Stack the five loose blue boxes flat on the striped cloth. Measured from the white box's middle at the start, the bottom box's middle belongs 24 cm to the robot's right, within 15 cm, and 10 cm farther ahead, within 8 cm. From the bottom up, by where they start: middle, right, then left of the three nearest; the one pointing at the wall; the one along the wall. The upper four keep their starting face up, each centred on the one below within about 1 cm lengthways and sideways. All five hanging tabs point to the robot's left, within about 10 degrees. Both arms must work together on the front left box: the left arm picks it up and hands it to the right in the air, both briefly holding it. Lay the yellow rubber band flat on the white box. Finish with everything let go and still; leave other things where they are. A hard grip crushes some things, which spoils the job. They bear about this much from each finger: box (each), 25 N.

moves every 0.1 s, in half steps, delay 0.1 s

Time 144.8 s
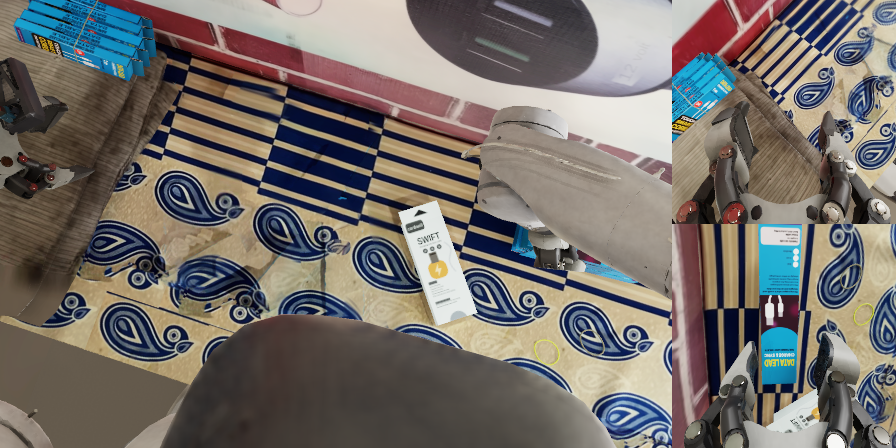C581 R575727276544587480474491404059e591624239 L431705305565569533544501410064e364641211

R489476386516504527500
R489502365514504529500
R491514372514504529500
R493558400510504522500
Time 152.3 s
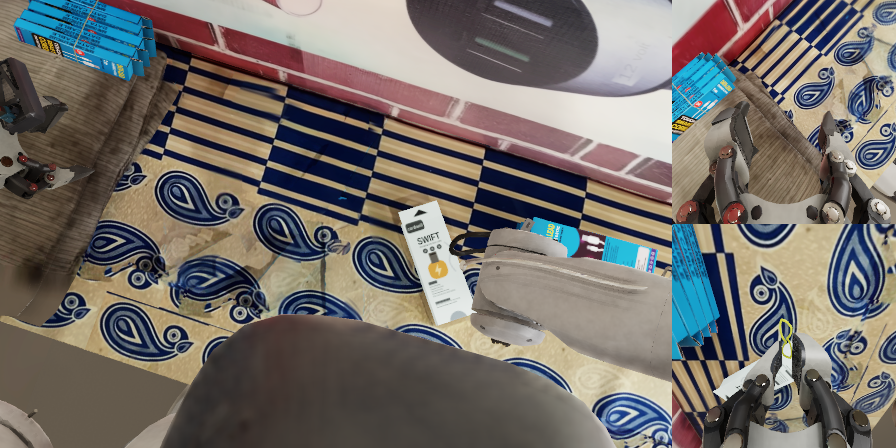C581 R551738261519598493471499404009e597631234 L431705305565569533544501410064e364641211

R396504579e421552556
R420506554
R444504536
R475504516
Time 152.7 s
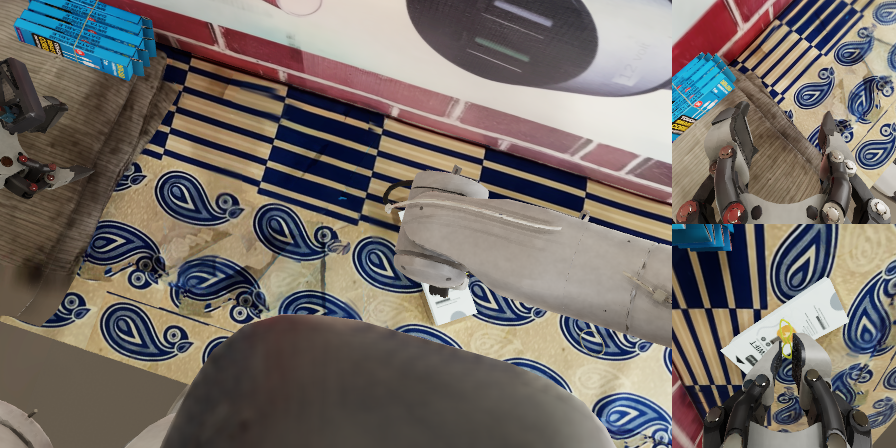C581 R536738273518598494472499404009e586637243 L431705305565569533544501410064e364641211

R490502505e493514502
Re501512499
R499504499
hold
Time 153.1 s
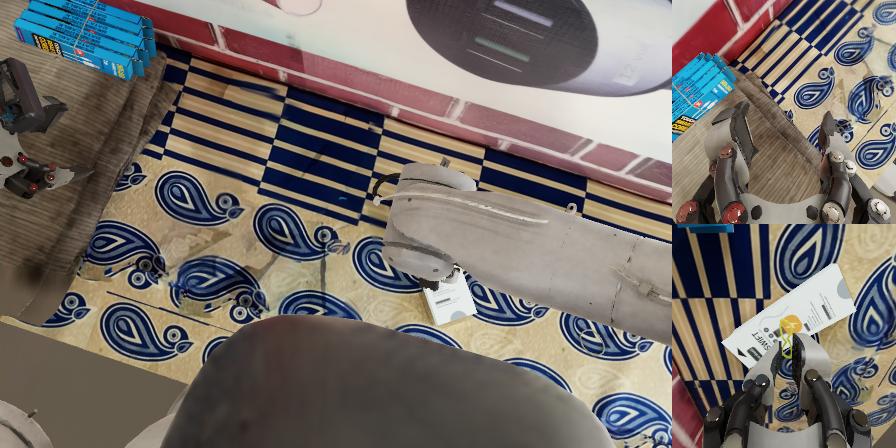C581 R534738274518598494472499404009e584639244 L431705305565569533544501410064e364641211

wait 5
R499514501
R497528503
R497536500
R497534500
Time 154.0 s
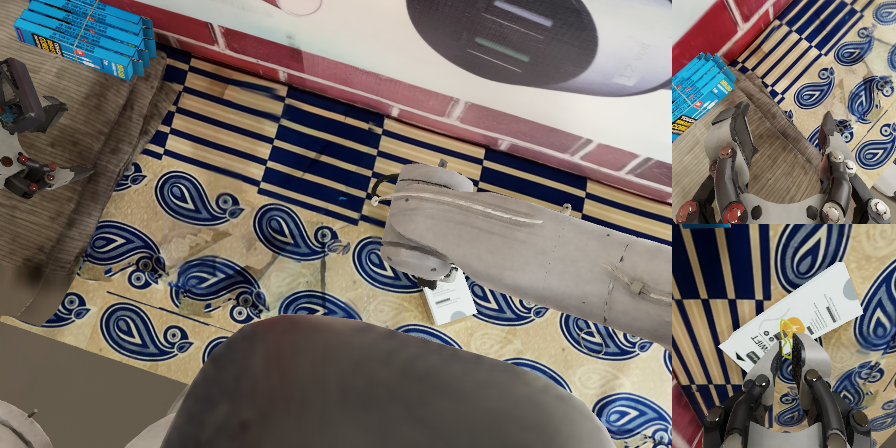C581 R534743274518598494472499404009e583641244 L431705305565569533544501410064e364641211

R499524499e497528495
R500516497e501526493
R500508497500500500539
R501502499500500500539
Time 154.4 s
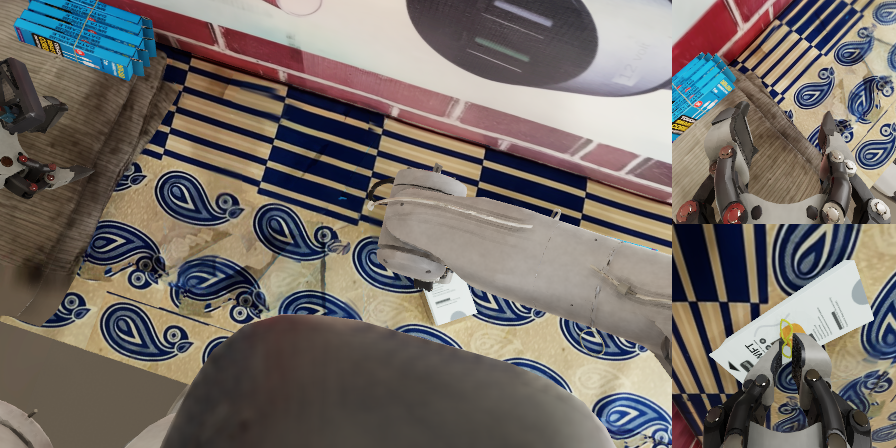C581 R534746274519598494473499404018e582645243 L431705305565569533544501410064e364641211

R501500501500502500529
R500500500500502500509
hold
hold
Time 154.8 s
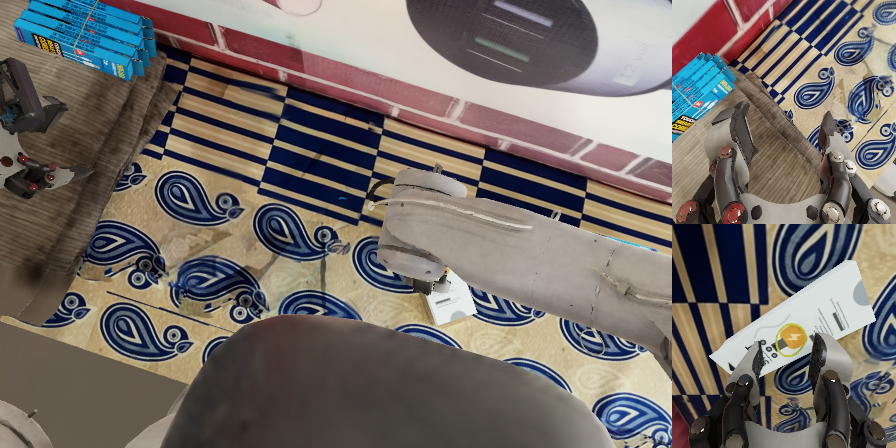C581 R534747274519598494472499404047e582645243 L431705305565569533544501410064e364641211

hold
hold
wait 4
R501490499
R501480499
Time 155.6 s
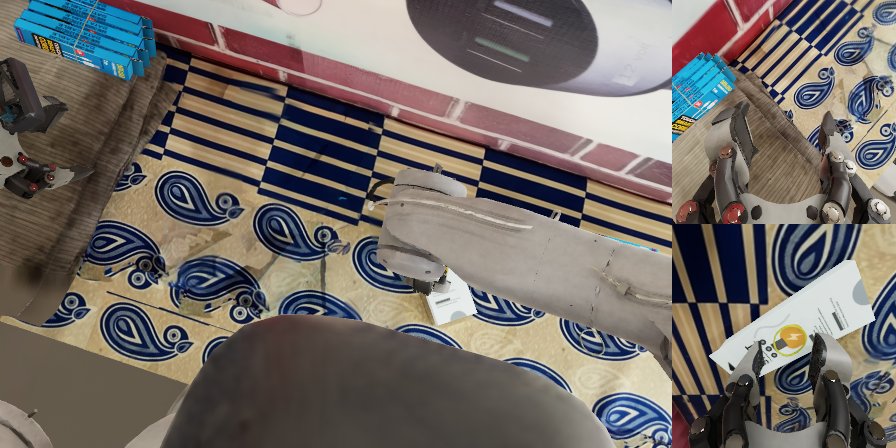C581 R534746274519598493472499404047e583644243 L431705305565569533544501410064e364641211

R506452502501494499500
R510430504501488499500
R524404503501466496500
R540392500501448493500
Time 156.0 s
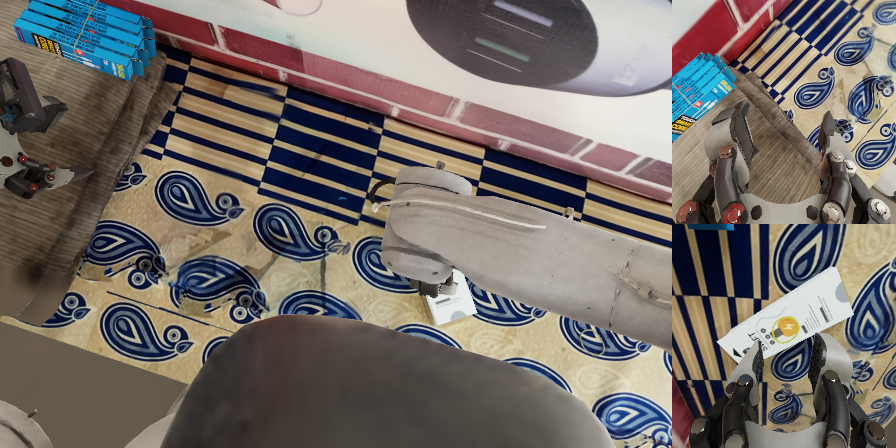C581 R535734272521598494484498401047e586638242 L431705305565569533544501410064e364641211

R548422500502442491519
R551460500505440491519
R552480490502440491522e524432479
R552478487502440491512e524428473
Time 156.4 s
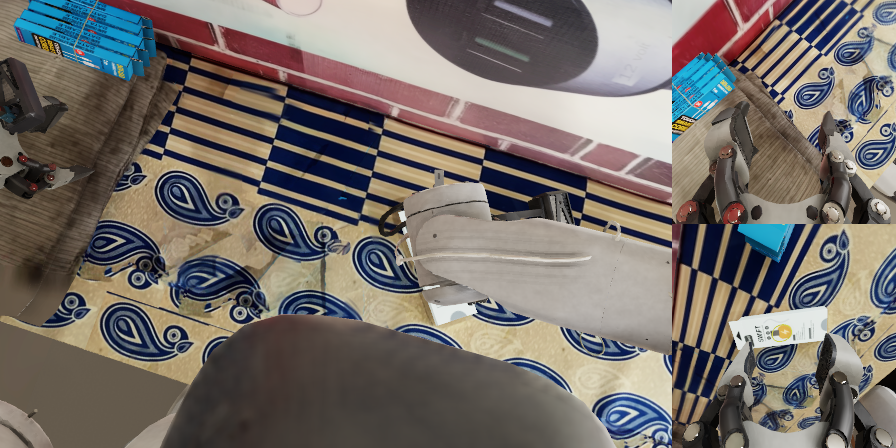C581 R543724271525597506527499404069e593626237 L431705305565569533544501410064e364641211

R558462492505440488507
R555456490505440491500
R550452488507442493500
R549452487505446494500e551452425
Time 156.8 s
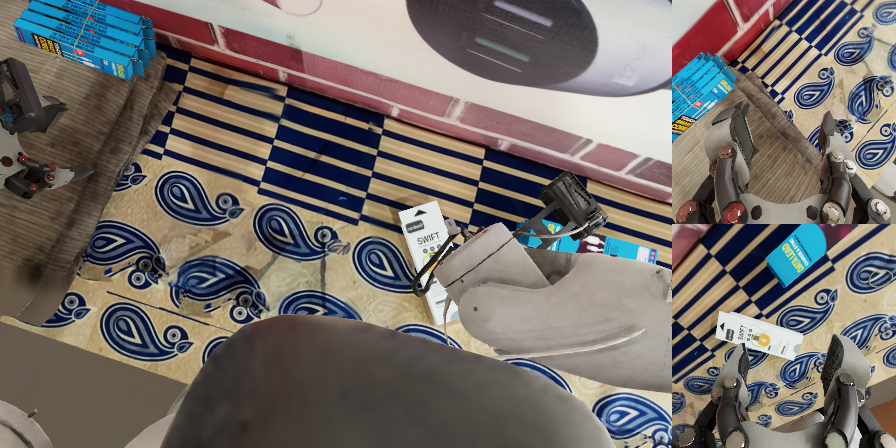C581 R553716270526594522567499426075e601616229 L431705305565569533544501410064e364641211

R536462489504462496500e530450441
R531470495504476496500
R514486499501490499500
R507496498e500488494
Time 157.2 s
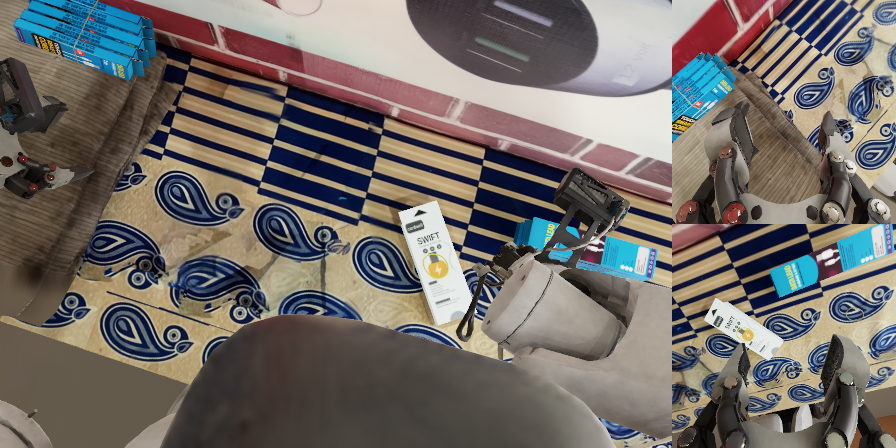C581 R558710268522593529581499441075e607611219 L431705305565569533544501410064e364641211

Re496486502
hold
hold
hold
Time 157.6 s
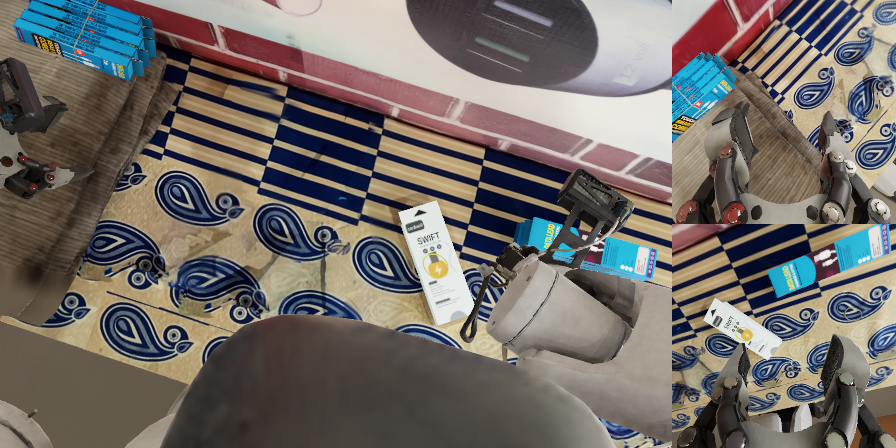C581 R558710268522593529580499440075e607610219 L431705305565569533544501410064e364641211

hold
hold
hold
hold
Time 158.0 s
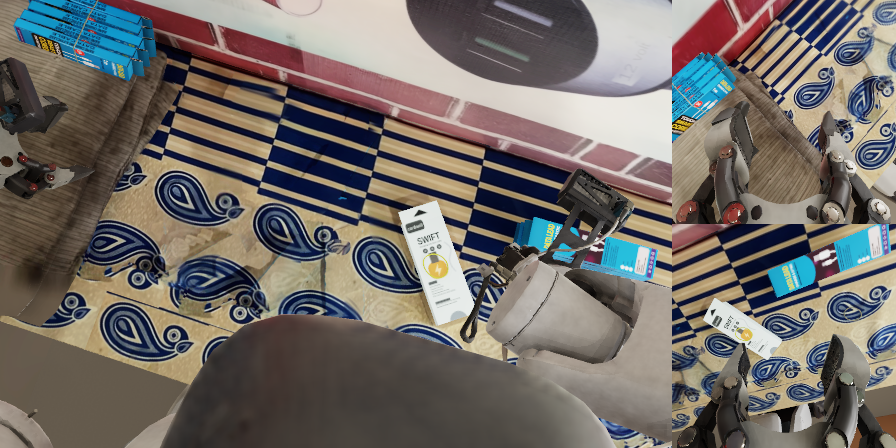C581 R558710268522593529580499441075e607610219 L431705305565569533544501410064e364641211

hold
hold
hold
hold
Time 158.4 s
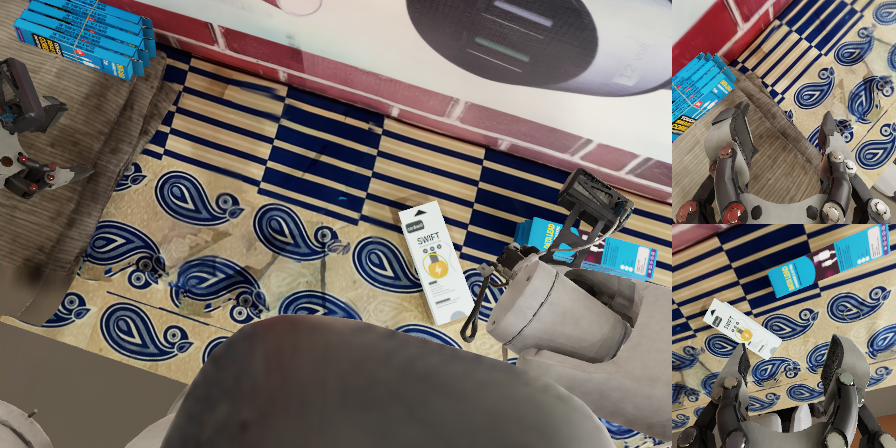C581 R558710268522593529580499441075e607610219 L431705305565569533544501410064e364641211

hold
hold
hold
hold
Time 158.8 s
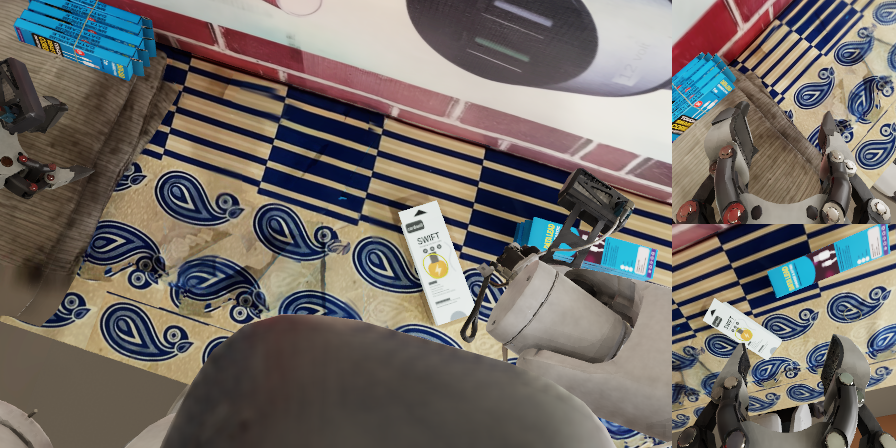C581 R558710268522593529580499441075e607610219 L431705305565569533544501410064e364641211

done
